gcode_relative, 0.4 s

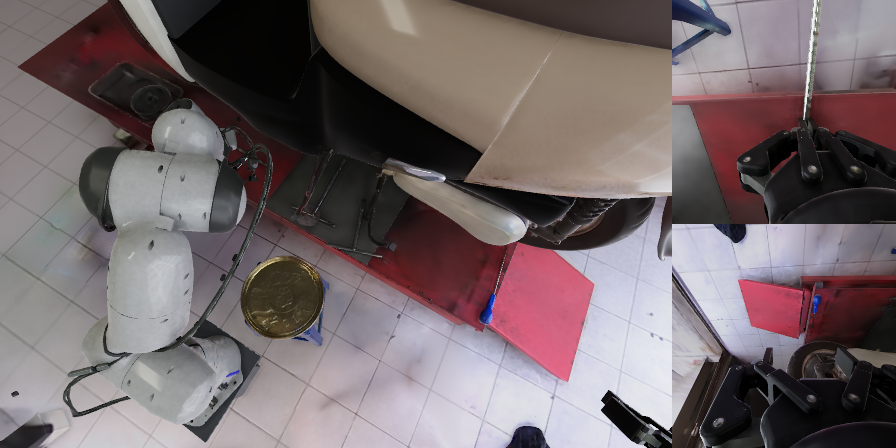R 352 -394 729, 48 0 -88, 2 100 1, 89. L 497 675 349, 8 -1 -100, 5 100 0, 9. Camera 179 47 1296, 34 20 -92, 52 -86 0

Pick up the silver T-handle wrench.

T2 G91 G1 X-0.2 Y0.4 Z-6.6 A-0.1 B-0.2 C-0.1 S0.4
